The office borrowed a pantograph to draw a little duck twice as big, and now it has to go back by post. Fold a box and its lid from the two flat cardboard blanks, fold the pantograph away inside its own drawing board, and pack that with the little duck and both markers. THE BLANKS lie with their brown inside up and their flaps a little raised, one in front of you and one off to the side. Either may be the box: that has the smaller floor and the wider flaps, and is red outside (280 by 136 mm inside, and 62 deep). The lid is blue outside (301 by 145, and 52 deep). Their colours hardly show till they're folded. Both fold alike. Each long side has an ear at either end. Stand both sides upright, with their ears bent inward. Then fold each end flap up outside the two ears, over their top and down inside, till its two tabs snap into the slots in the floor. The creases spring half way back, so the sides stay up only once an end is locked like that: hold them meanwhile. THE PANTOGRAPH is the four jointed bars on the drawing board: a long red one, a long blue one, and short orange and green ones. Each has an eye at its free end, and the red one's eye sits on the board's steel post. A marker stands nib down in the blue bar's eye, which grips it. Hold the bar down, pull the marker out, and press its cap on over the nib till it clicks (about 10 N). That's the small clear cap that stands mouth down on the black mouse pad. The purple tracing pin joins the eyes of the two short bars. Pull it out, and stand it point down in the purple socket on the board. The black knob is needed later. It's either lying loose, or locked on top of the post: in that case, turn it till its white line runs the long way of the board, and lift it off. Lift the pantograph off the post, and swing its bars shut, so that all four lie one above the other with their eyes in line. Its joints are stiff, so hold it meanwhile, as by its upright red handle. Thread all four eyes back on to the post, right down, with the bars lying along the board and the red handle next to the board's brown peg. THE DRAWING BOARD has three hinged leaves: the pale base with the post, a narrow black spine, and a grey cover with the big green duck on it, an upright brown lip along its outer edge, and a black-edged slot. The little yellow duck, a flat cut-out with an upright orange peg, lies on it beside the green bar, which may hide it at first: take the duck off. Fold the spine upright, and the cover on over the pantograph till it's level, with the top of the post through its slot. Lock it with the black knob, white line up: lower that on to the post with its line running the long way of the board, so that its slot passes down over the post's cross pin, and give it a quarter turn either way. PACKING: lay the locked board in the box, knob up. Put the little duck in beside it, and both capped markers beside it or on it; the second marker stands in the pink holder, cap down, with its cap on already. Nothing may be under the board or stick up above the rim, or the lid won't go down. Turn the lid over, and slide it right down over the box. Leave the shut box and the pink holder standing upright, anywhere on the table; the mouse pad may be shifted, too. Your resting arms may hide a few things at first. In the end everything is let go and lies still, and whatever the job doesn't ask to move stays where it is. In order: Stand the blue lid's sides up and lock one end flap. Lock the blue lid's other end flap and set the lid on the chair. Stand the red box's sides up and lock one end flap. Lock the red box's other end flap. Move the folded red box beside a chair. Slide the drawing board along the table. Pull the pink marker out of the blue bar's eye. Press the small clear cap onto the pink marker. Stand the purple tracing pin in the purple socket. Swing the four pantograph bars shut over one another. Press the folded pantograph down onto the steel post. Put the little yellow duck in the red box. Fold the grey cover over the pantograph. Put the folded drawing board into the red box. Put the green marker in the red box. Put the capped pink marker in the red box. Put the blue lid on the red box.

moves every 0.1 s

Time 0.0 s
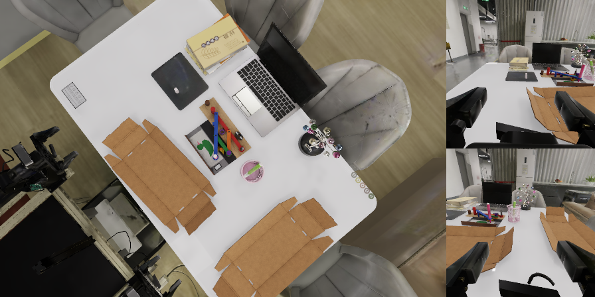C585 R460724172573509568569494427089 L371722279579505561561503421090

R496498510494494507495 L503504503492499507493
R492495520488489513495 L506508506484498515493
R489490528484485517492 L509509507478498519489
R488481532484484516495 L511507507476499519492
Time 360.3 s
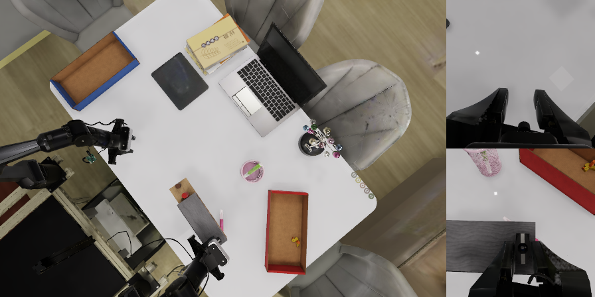C585 R498728190537587534560506420019 L418745276539592494484500401032

R526478491503501492490
R524478492503501492490
R522478494503502492490
R521479495502502492490
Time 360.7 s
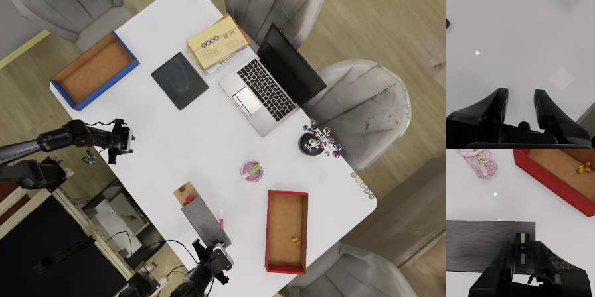C585 R501728188537587534560506420019 L418745276539592494484500401032

R521479494502502492490
R520479494502502492490
R519479495503502492490
R517479497503501492490
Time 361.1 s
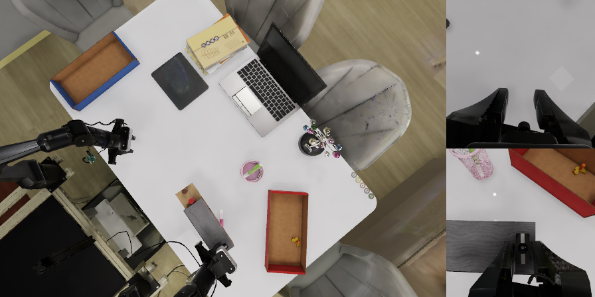C585 R503728186537586534560506420019 L418745276539592494484500401032

R516480499502501493490
R514480500502502493490
R513480500502502493490
R513480499502502492490
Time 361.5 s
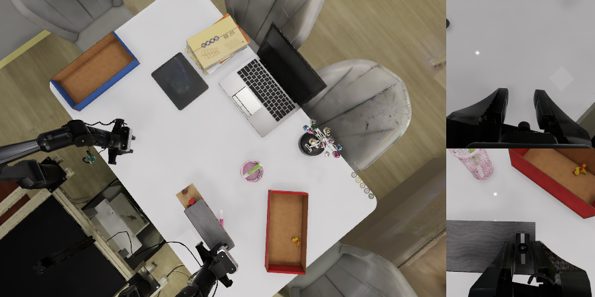C585 R504728186536587534561506421019 L418745276539592494484500401032

R513480499502502492490
R513480499502502492490
R513480499502502492490
R513480500502502492490
R513480500502502492490
R513480499502502492490
R513480499502502492490
R513480499502502492490
R500500500500500500490
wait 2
R502496500
R504494500
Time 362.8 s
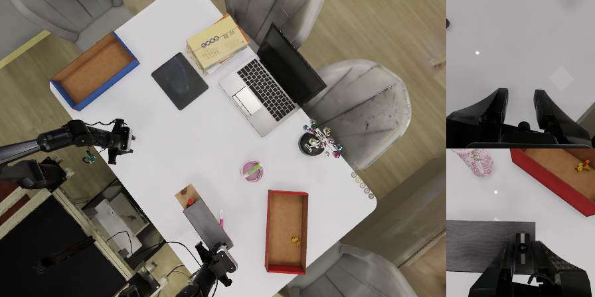C585 R503729186534587534561507421019 L418745276539592494484500401032

R503495500
R503495500
R504494500
R504494500
R503494500
R503494500
R503495500
R504494500
R504494500
R503495500
R503494500
R504494500
R504495500
R503494500
R503494500
R504494500
R504495500
R504494500
R503494500
R503495500
R506495497
R509495493
R517495481500503499490
R524495471500505499490
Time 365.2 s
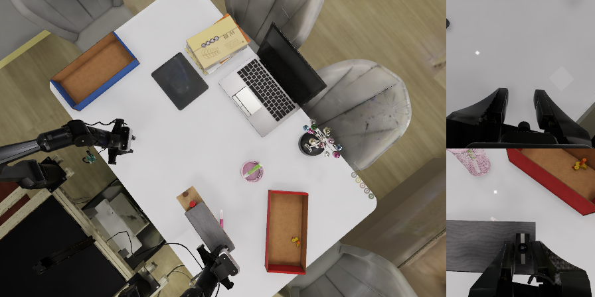C585 R505730182534588533560507420019 L418745276539592494484500401032

R521493476500505499490
R524490475501507497490
R526489472501510496490
R521490478501508496490
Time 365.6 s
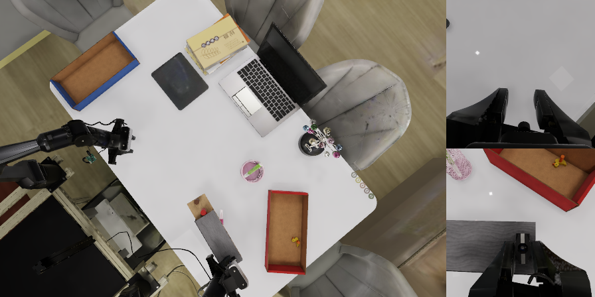C585 R511730173536588530553507416019 L418745276539592494484500401032

R523489477500510495490
R527487476500511494490
R534485471500514493490
R537484469499516492490
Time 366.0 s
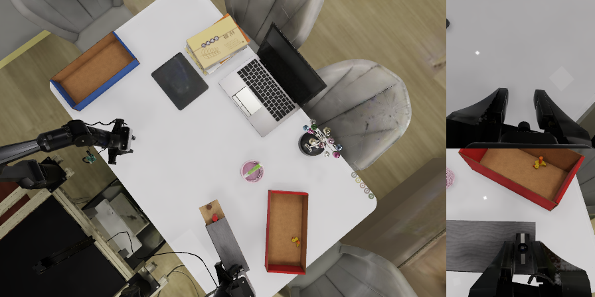C585 R518729166540588526544506410019 L418745276539592494484500401032

R537484470499516492490
R536483471499516492490
R536482473500515491490
R537481475500515491490
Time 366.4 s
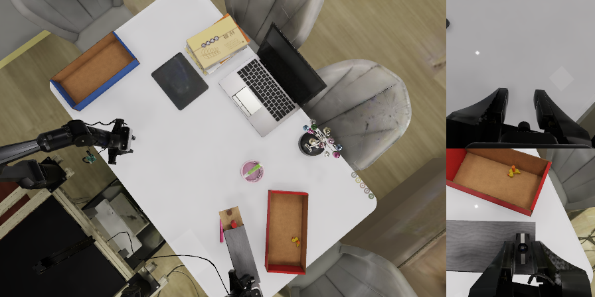C585 R527729158546587518530504405019 L418745276539592494484500401032

R538480478499515490490
R538478479499515490490
R538477484499515490490
R535476487499513490490
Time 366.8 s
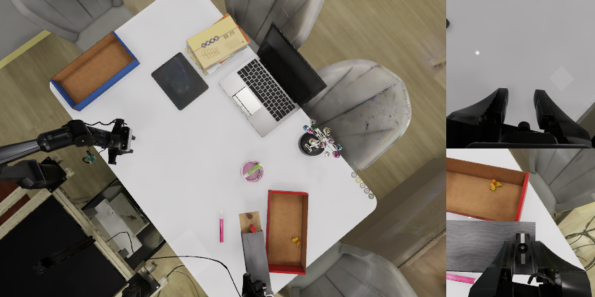C585 R536729153549586510515503401019 L418745276539592494484500401032

R530476491499511490490
R525476496498508491490
R522475499498506491490
R519475500499505491490
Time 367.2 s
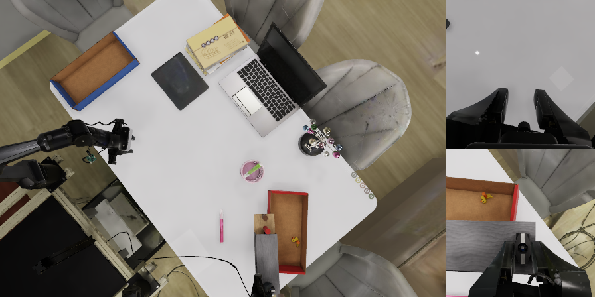C585 R543729152551586505506502400019 L418745276539592494484500401032

R516475500499504491490
R515474500499504491490
R515473499498504491490
R516473500498503491490
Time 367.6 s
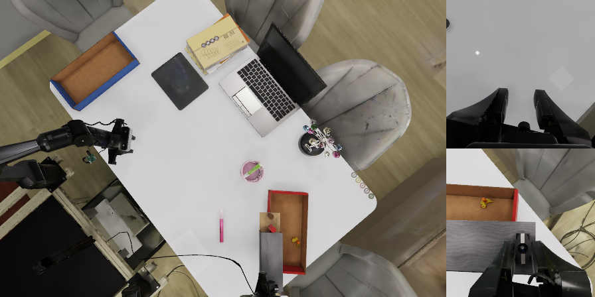C585 R546729153552585503502503400019 L418745276539592494484500401032

R513473499498502491490
R510473498498502491490
R508473497498501492490
R507473497498501491490
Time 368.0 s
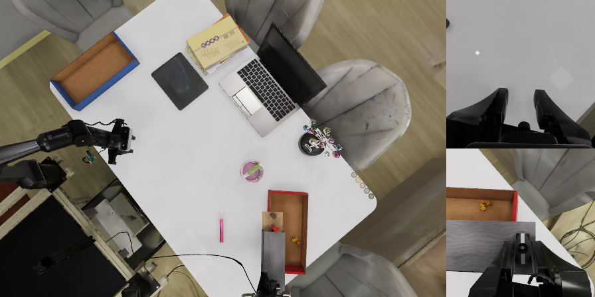C585 R547729153552586502500502400019 L418745276539592494484500401032

R507473497498500491490
R507473497498500491490
R507473497498500491490
R507473497498500491490
R507473497498500491490
R507473497498500491490
R507473497498500491490
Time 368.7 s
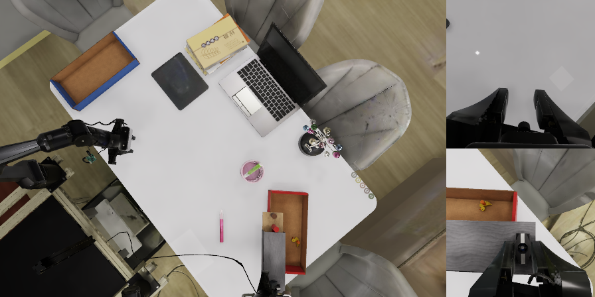C585 R547729153552585501500501400019 L418745276539592494484500401032

R506475498499500492490
R505478499500500493490
R504485500500500495490
R503490500500500496490
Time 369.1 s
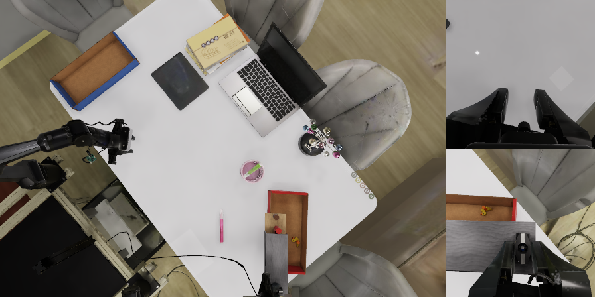C585 R548725153555583501500501400019 L418745276539592494484500401032

R503492500500500497490
R503492500500500497490
R503492500500500497490
R502492500500500497490
R502493500500500497490
R502493500500500497490
R502493500500500497490
R502493500500500497490
R502493501500500497490
R502494501
R501496500
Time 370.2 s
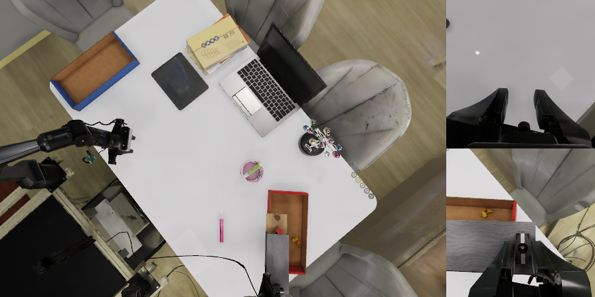C585 R548724153557582501500500400019 L418745276539592494484500401032

R501497500
R501497500
R501497500
R501497500
R501497500
R501497500
R501498500
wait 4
R509504510501503502490
R515509518501505503490
R514511517501505504490
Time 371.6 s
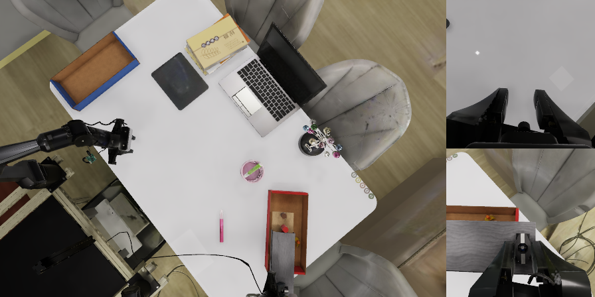C585 R553722156559581500497502400019 L418745276539592494484500401032

R510516518500503506490
R506516516499502506490
R505512514499502505490
R504510512499501504490
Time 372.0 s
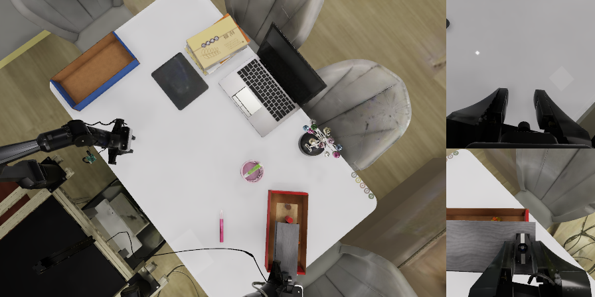C585 R556725162557582499496502400019 L418745276539592494484500401032

R503509509500501504490
R501508506499501504490
R499509505499501504490
R498510505499501505490
